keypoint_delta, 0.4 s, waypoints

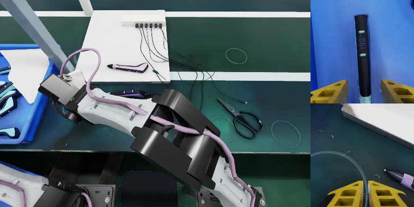R -250 493 274, -31 75 59, 87 -3 49, 5. L -775 491 212, -61 79 11, 19 1 98, 36. Camera 563, 0 89 45, 100 0 0

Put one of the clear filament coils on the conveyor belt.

R558483532511496513503497505 L568466492517500527495500524
